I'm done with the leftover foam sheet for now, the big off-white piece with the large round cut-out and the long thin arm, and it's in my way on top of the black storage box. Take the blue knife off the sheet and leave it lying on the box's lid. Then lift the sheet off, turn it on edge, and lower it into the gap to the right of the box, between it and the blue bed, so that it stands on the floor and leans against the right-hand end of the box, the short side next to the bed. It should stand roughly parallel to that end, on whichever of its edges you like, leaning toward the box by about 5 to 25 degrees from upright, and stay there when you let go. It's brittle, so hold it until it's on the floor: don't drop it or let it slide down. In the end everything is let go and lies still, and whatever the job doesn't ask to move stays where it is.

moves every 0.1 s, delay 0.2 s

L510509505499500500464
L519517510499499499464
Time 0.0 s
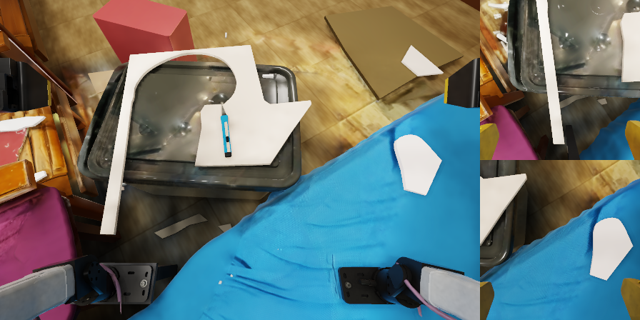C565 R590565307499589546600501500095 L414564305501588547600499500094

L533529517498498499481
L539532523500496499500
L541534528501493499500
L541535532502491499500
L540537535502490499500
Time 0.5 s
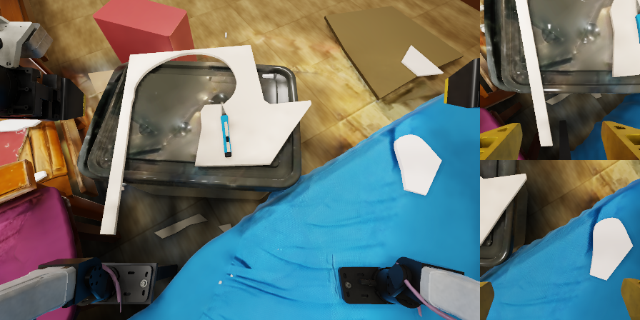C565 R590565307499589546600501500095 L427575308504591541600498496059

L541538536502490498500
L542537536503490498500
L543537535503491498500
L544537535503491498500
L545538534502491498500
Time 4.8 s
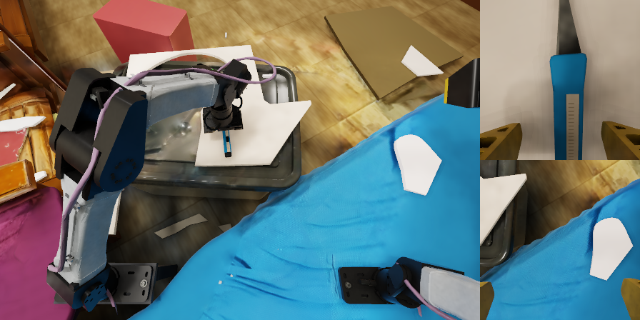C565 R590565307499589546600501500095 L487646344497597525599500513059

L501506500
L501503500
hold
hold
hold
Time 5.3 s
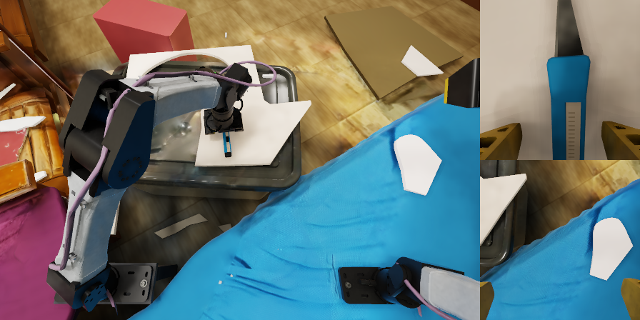C565 R590565307499589546600501500095 L487648344496597524599501513059

L501500500500500500460
L501500500500500500460
L500500499500500500460
L499501499499500500479
L500501499499500500480
L500501499499500500480
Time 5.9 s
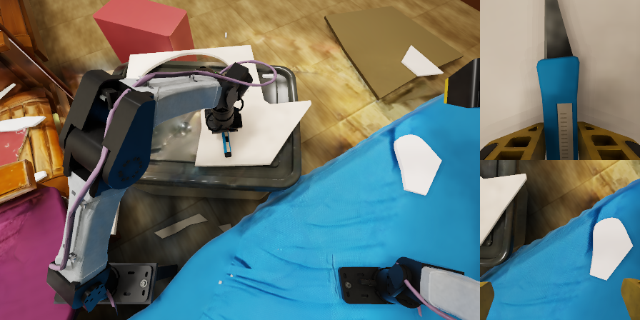C565 R590565307499589546600501500095 L487648344496597524599501513021

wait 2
L500492499501500499490
L500483499502500498490
L500474500504500497490
L500466500505500497490
L500466500505500497490
L501469502505500497490
L501476501504500497490
L500481500503500498490
L500482500503500498490
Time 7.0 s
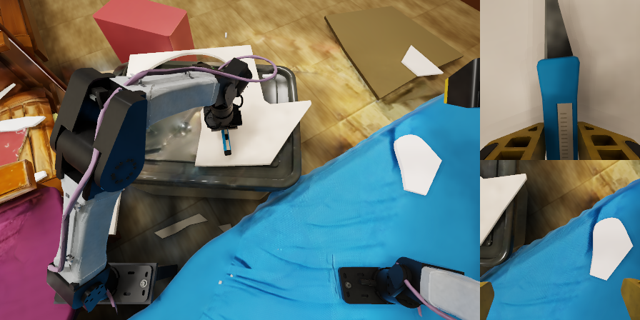C565 R590565307499589546600501500095 L487644344497597526599500513021

L500482500503500498490
L500483501503500498490
L501487502503500498490
L501495501
hold
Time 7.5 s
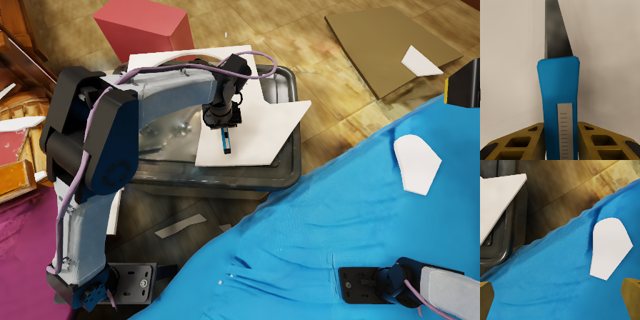C565 R590565307499589546600501500095 L487640344498596528599498513021

L500504500
L500503501
L501503501
L501502501
L501502501
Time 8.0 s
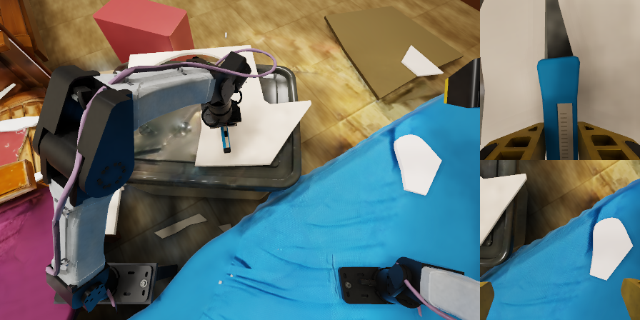C565 R590565307499589546600501500095 L487639344499596529599497513021

L500502500
L500502500
L500502499
L500502500
L487502504
L475502509499500501490
L464502513
L455498519
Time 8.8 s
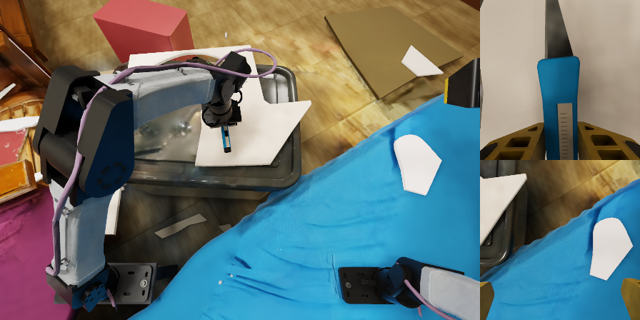C565 R590565307499589546600501500095 L486640344499596529599498513021

L454495520499502500490
L458491519500503499490
L462488518500505499490
L462488517500505499490
L461488517500505499490
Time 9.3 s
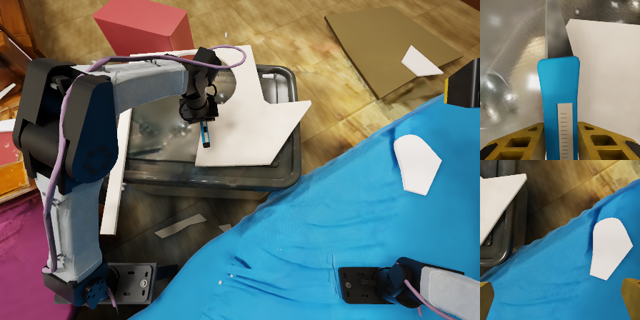C565 R590565307499589546600501500095 L467642351495597526599500517021

L460488518500504499490
L461487519500504498490
L461487520501504498490
L462490520500505499490
L461494518499505499490
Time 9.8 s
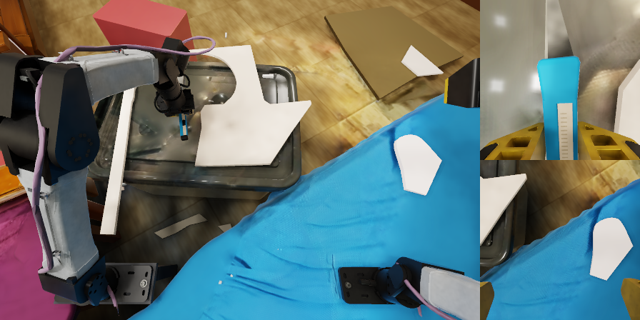C565 R590565307499589546600501500095 L450640357495597525599500517021

L461499517498505500490
L460508515497505500490
L462515511495505500490
L472524507495505499490
L482527505496504499490
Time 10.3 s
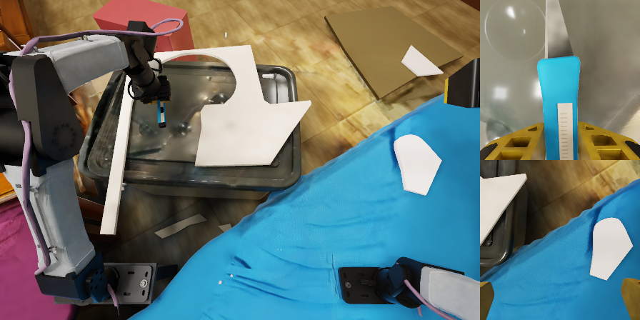C565 R590565307499589546600501500095 L435637365495596528599500517021

L491528503497504499490
L496525504498504499490
L498522505499503498490
L498520504500503498490
L497519503
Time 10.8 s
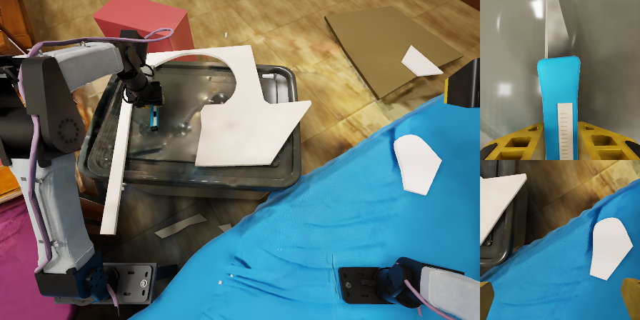C565 R590565307499589546600501500095 L428645366495597524599502514021

L498519501
L498521499
L498523498497501499490
L498523497497501499490
L498520497497501499490
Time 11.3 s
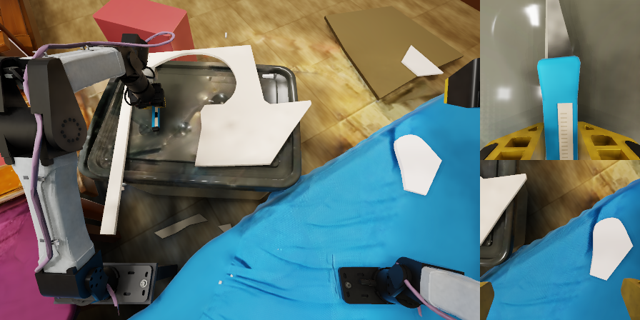C565 R590565307499589546600501500095 L428648367495596526599501514021

L498515498498501498490
L498513498
L498513497498501499490
L498513496497501499490
L498513496497501499490
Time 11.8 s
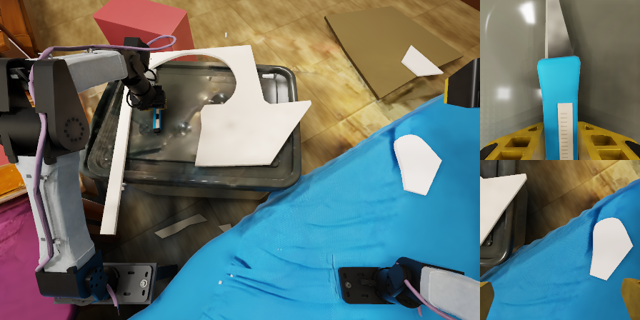C565 R590565307499589546600501500095 L428649367495596526599501514021

L498512496497501499490
L498508497
L499502499
hold
hold
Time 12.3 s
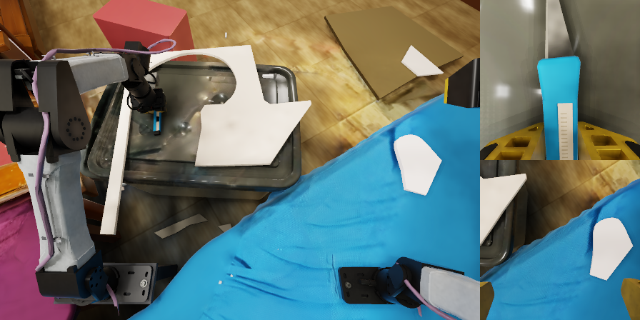C565 R590565307499589546600501500095 L428652367496597524599500513021

hold
L500501499500500500532
L500501499500500500532
L500501499500500500526
hold
L500489500
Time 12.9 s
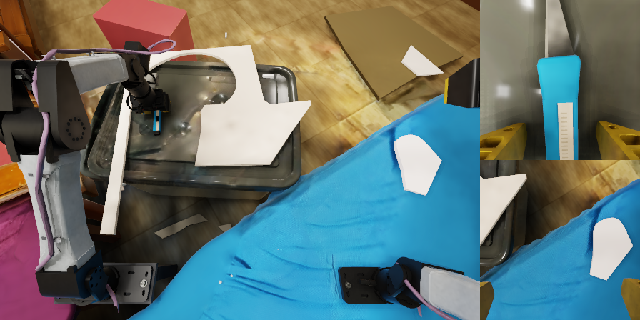C565 R590565307499589546600501500095 L428652366496597524599500513052

L500478500
L497462500
L495445500
L479441502501501500514
L463441502502501500514
L448453499502501500508
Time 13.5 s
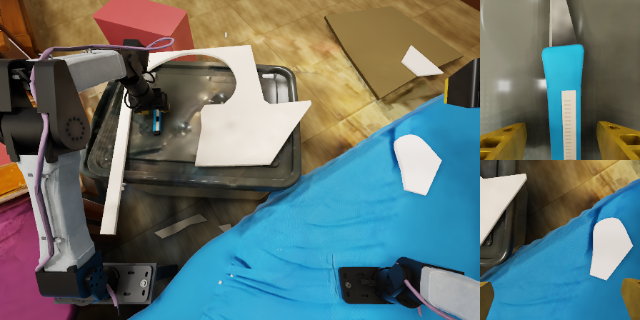C565 R590565307499589546600501500095 L426648365497598519599501513058

L440466496501501500500
L450474495500503500500
L462476499501504500500
L483477503502505500500
L496482503502504500500
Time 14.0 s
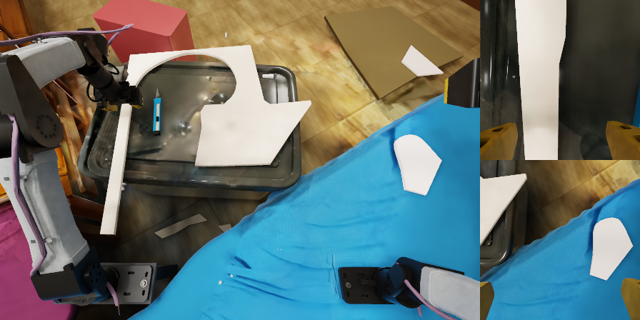C565 R590565307499589546600501500095 L405642363496598517599501515066

L506486502502504500500
L507488503502503500500
L506488503
L506487503
L505488503
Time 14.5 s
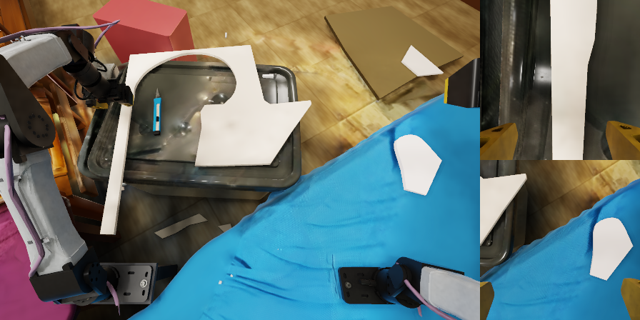C565 R590565307499589546600501500095 L400640363496598517599502513066

L503488503
L501488503
L499488503
L499489503
L499491503
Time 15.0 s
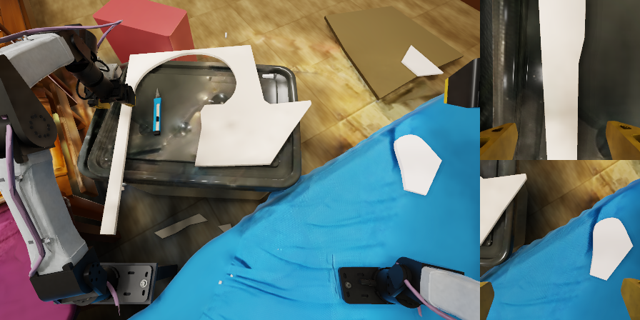C565 R590565307499589546600501500095 L402640362497598517599501511066

L499495503
hold
hold
L500503499
L500503499
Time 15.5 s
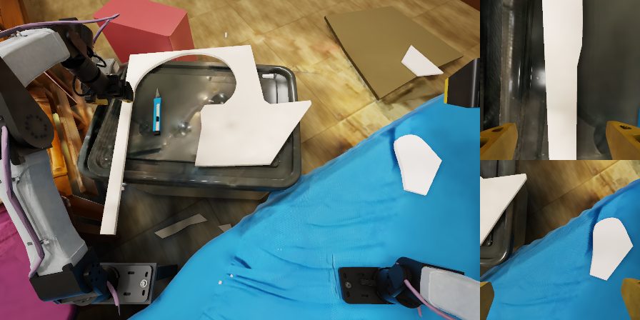C565 R590565307499589546600501500095 L402636364496598520599501511066

L500503499
L500503499
L500503499
L500503499
L500503499
L500503499
L500515500497499499500
L501526501495499499500
L501527501495500499500
L501535499494500499500
L502536496493500499500
L502534498494500499500
L502529499495500499500
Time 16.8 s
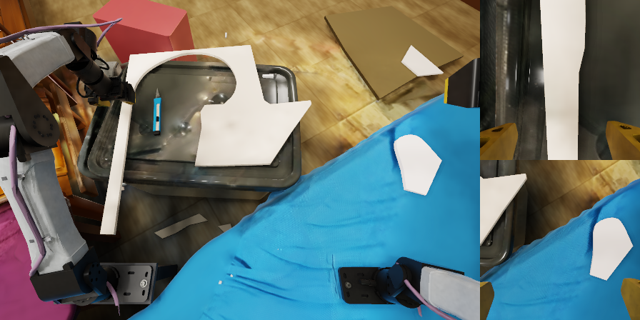C565 R590565307499589546600501500095 L402641364497598518599501511066

L501526500496500499500
L501523500496499499500
L501522500496500499500
L502523498496500499500
L502524496495500499500
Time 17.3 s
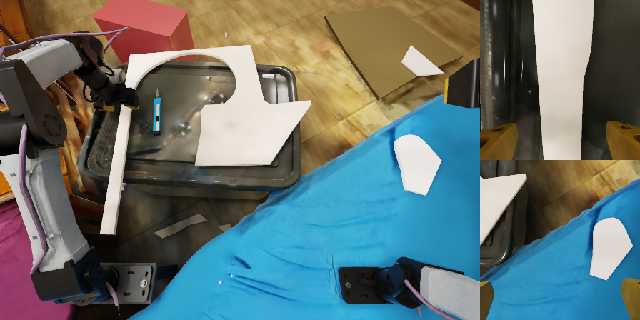C565 R590565307499589546600501500095 L402647365497599515599501511066

L502525496495500499500
L502523496495500499500
L502520496496500499500
L502516496496500499500
L502514496497500499500
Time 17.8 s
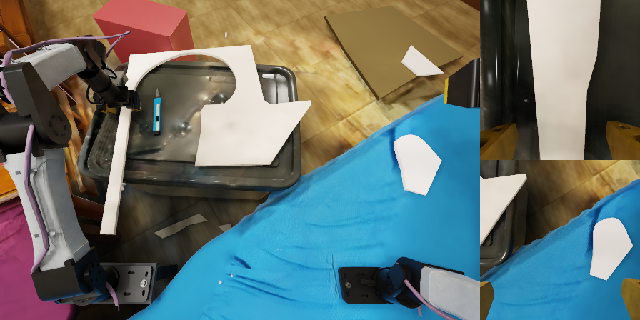C565 R590565307499589546600501500095 L402650365498599513599501511066

L502514496497500499500
L502515496497500499500
L502514496497500499500
L501511497
L501504499
L501504499
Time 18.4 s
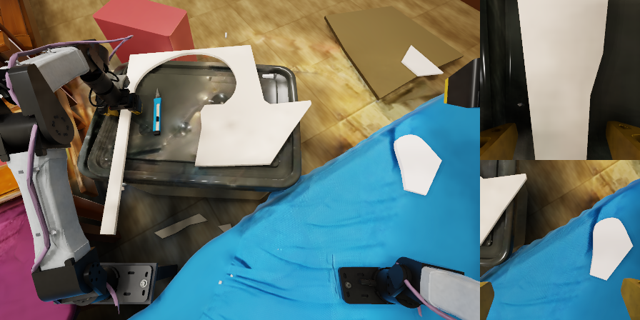C565 R590565307499589546600501500095 L402653364498599511599500511066

L501504499
L501504499
L501504499
L501503499
L501503499
L501503499
L501503499
L501503499
L501503499
L501503499499499500460
L501503499499499500460
L496502498499499502460
L498504496498499501467
L498504496498499501467
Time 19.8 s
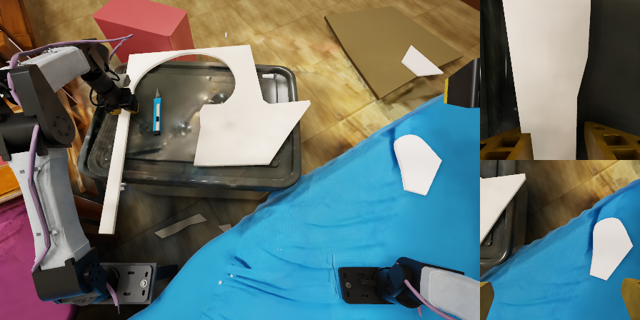C565 R590565307499589546600501500095 L403652365499599512599499511034

L498504496498499501467
L498494496500499501490
L498484496501499501490
L499474496503499501490
L499464496504500501490
L498465498504500501490
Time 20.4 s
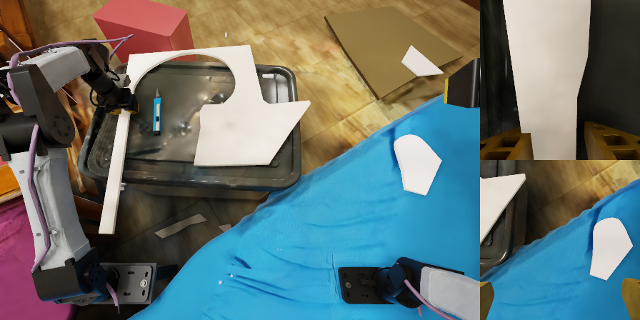C565 R590565307499589546600501500095 L403652365499599513599500511034

L498465500504500501490
L498465501504500501490
L498465501504500501490
L498465501504500501490
L498465501504500501490
L498466502504500501490
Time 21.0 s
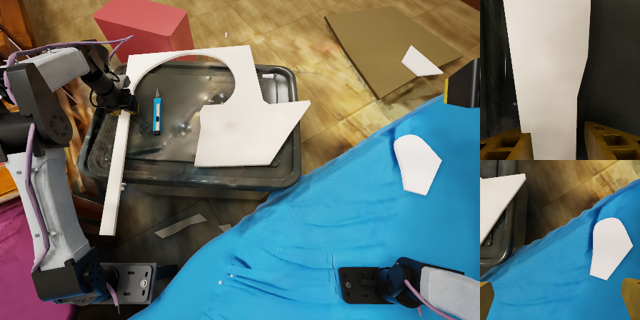C565 R590565307499589546600501500095 L403652364499599512599500512034

L498469505505501501490
L499475507506501500490
L502483509506501499490
L503491509505501498490
L504497508504501498490
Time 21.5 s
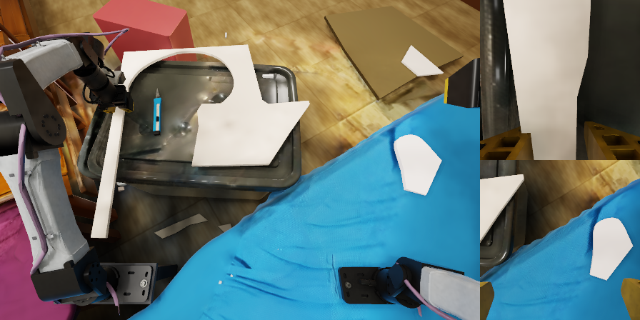C565 R590565307499589546600501500095 L402645362495599512599503513034

L503500507503501498490
L503501506502501498490
L503501504
L502501503
L501501503
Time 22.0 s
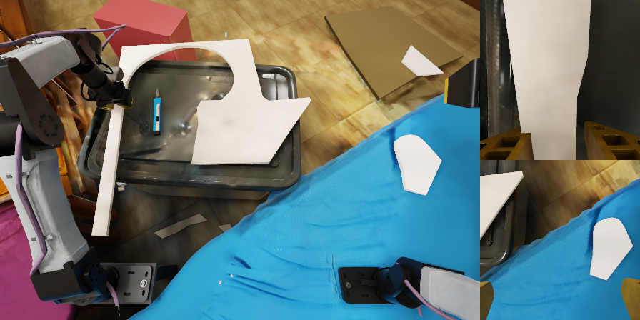C565 R590565307499589546600501500095 L402644363496599514599502512034

L500501502
L500501502
hold
L500502501
L500503499
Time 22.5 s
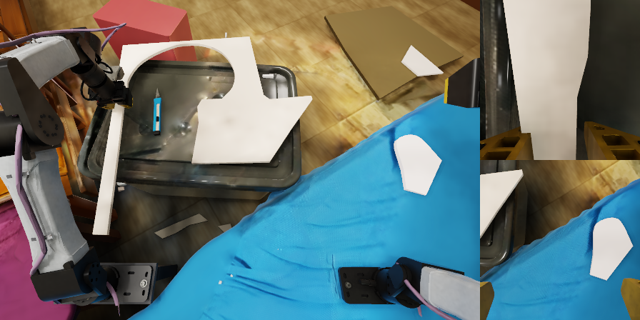C565 R590565307499589546600501500095 L402643364497599515599501512034

L500504498
L500505497
L500505498
L502499495499495499490
L505494492498490499490
L509487487498483498490
L513480483498478497490
L515473479499474497490
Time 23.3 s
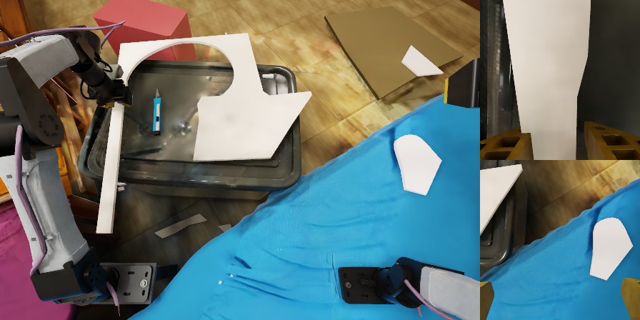C565 R590565307499589546600501500095 L403643364497599516599500515034

L514465481502473498490
L513464482504471499490
L512468483505471500490
L512477480505470501490
L512483479505470501490
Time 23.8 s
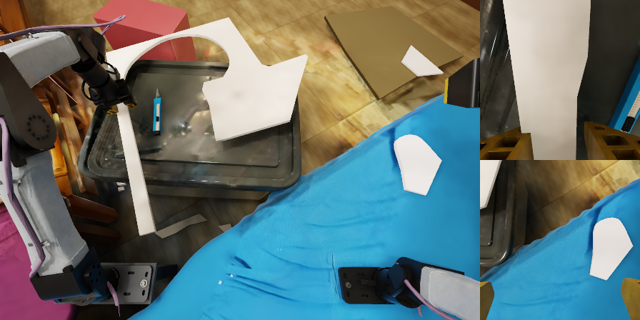C565 R590565307499589546600501500095 L410637356498599511590497544034

L512486477505471502490
L513486479505472503490
L513485479506473504490
L514485479506473504490
L514486479507473504490
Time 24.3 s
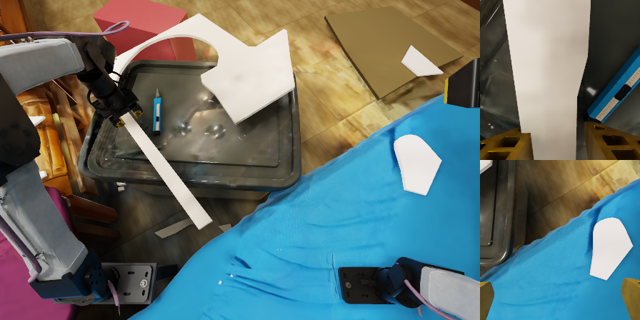C565 R590565307499589546600501500095 L417636344496600507574499568034

L513486479507473504490
L513487481507473504490
L513488482507473505490
L514488484506474505490
L515489484506474505490
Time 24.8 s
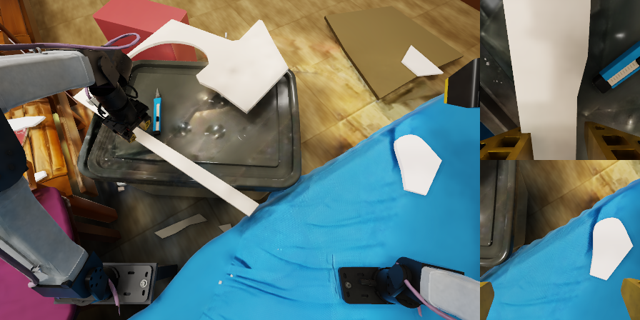C565 R590565307499589546600501500095 L428635331493600503550501587034

L514490485506474505490
L513490484505474506490
L512490487505474506490
L512490490505474507490
L514492498507475506490
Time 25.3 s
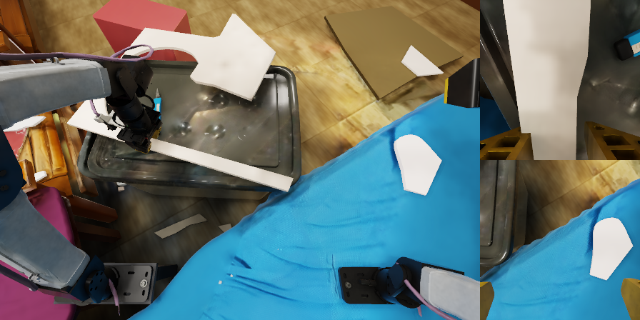C565 R590565307499589546600501500095 L437634324492600500529502596034

L516493505508475506490
L516504515509481505490
L516514524510487505490
L508515524509492505490
L501523518506495506490
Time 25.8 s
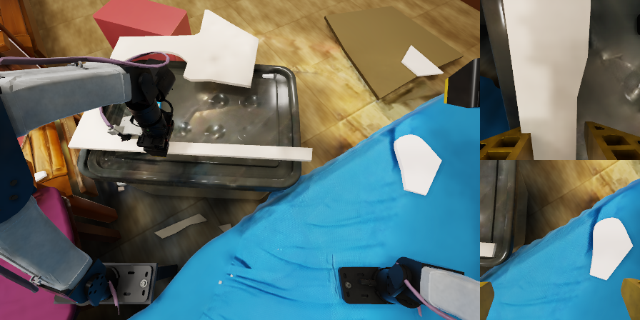C565 R590565307499589546600501500095 L448635321492600499505502600034

L495523513505496506490
L493519512506497506490
L492520510506497506490
L490520508505498506490
L490520507505498507490
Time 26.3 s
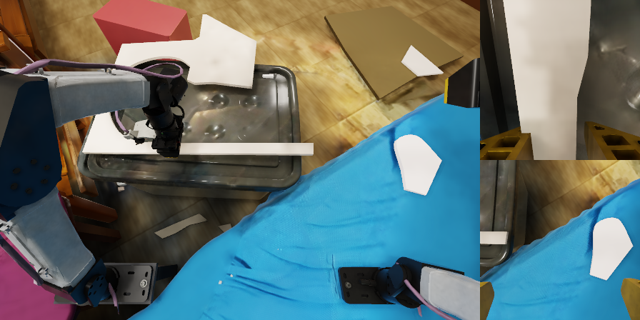C565 R590565307499589546600501500095 L451643324492600499501501600034

L489519503503499507490
L488515501502499508490
L488513501502499508490
L488512500502499508490
L487513497501499508490
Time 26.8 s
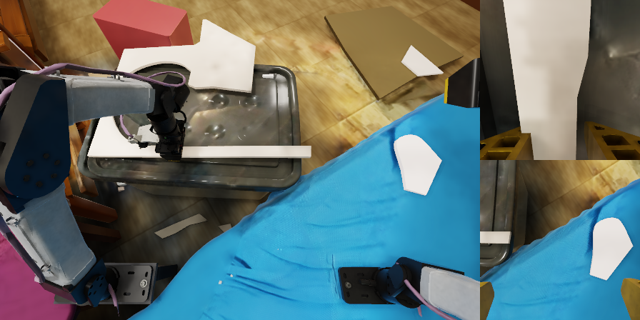C565 R590565307499589546600501500095 L451648324492600499501501600034

L486514495500499508490
L486513494499499508490
L487511494499499508490
L488510494499499507490
L488509494499499507490
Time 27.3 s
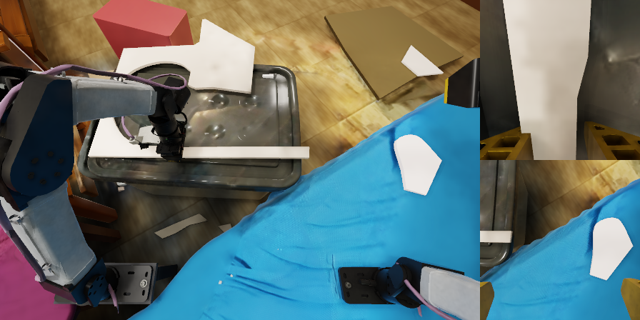C565 R590565307499589546600501500095 L451650325491600500501500600034

L488508494499499507490
L488508494499499507490
L489507495499499506490
L492504497500499504490
L495501498500499503490
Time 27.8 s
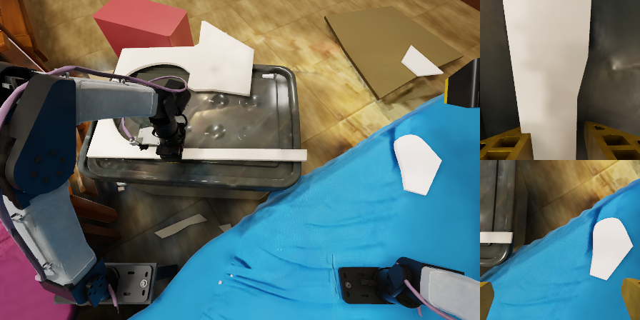C565 R590565307499589546600501500095 L450652324489599500501500600034

L495501498499499503490
L495500498499499503490
L495500498499499503490
L496500498
L496500498
L496500498
L496500498
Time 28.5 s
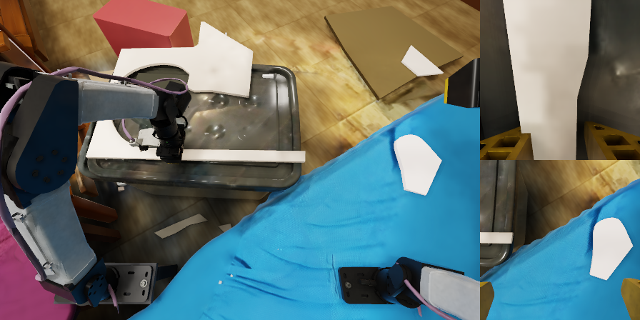C565 R590565307499589546600501500095 L449652324488599500500500600034

L497500498
L497500498
L497500499
L498500499
L498500499
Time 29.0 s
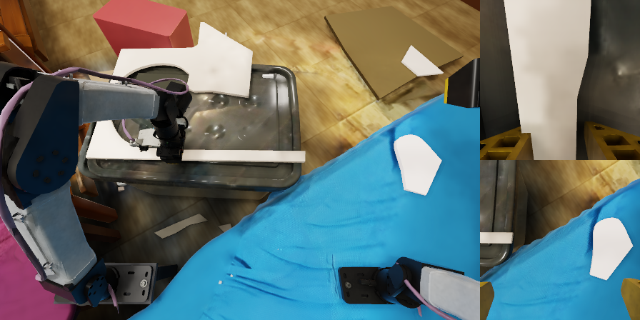C565 R590565307499589546600501500095 L449652324487599500500500600034

L498500499
L498500499
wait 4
L499500499500500500533
L499500499500500500533
L501500499500500499529
L507500502501500495500
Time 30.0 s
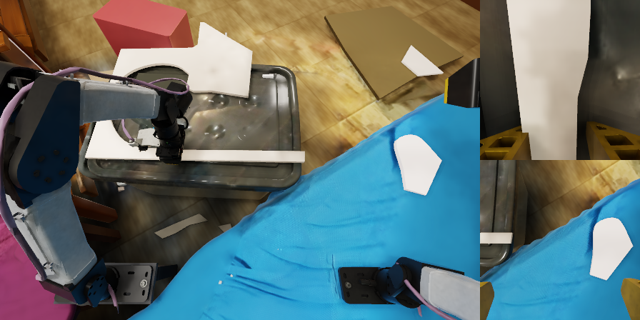C565 R590565307499589546600501500095 L447652323481598499500501600065

L510486503505500492500
L510472504509501491500
L518458505510513491500
L528447509511525491500
L540455509506540493500
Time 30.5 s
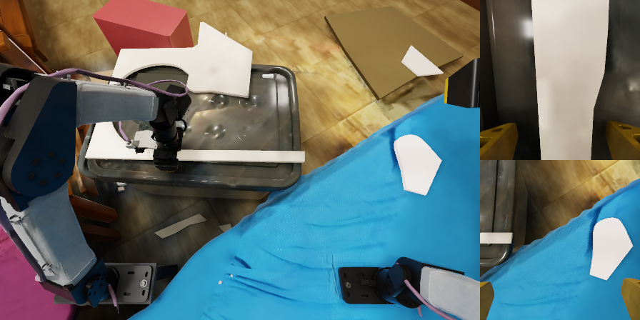C565 R590565307499589546600501500095 L446649321482598501501499600065

L547468504500552497500
L551477503497559499500
L550480503496562500500
L548485501494562501500
L547489500493563502500
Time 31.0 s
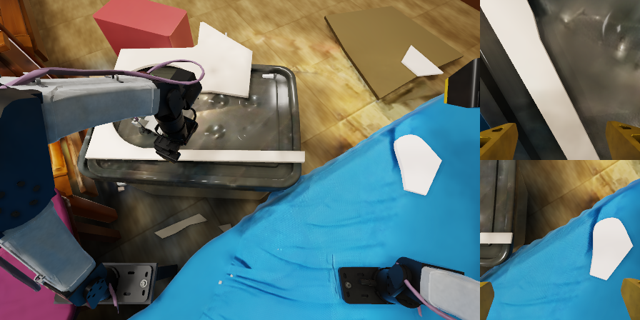C565 R590565307499589546600501500095 L458637324487598511547497588065

L548491498493564502500
L548492498493564501500
L548492498493564501500
L549493499494564500500
L549495499494565500500
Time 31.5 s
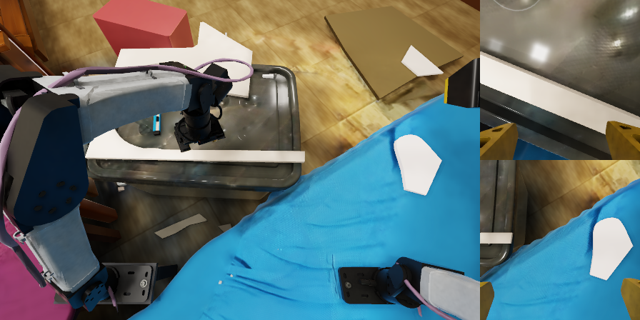C565 R590565307499589546600501500095 L473635324488599510594508533065

L549495498494565500500
L550497498494565500500
L550498498494565500500
L550500497494565500500
L549501497494565500500
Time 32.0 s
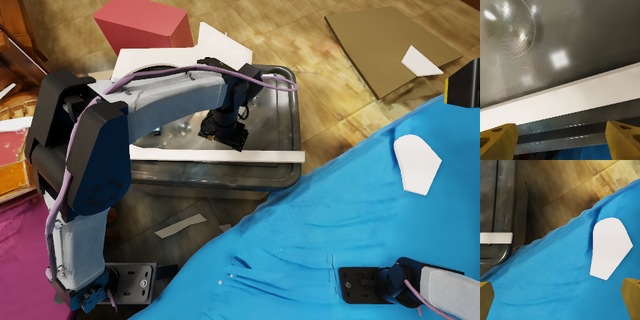C565 R590565307499589546600501500095 L489634324490599509590513459065

L549502496493565500500
L549502496493565499500
L544502495493558499500
L538501493494551499500
L527499493495535498500
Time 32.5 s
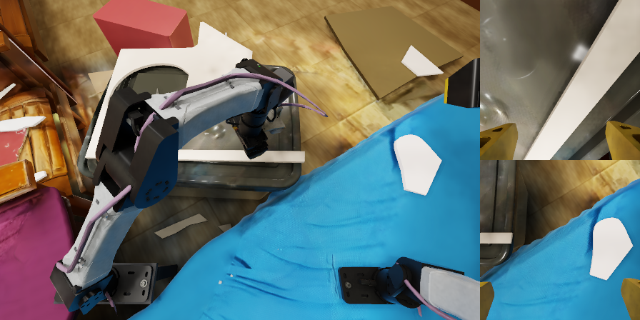C565 R590565307499589546600501500095 L505637326491599508537511408065

L518497493496522497500
L513496494497513496500
L514496496498508494500
L515496498499505493500
L515496498499504493500
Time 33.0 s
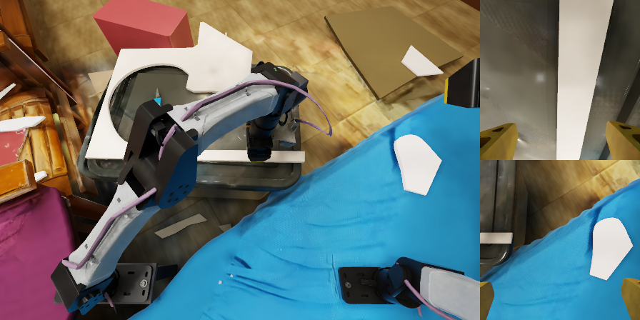C565 R590565307499589546600501500095 L510638324490599506504506400065

L514496499500503494500
L511496501500502495500
L508496502501500496500
L505498501
hold
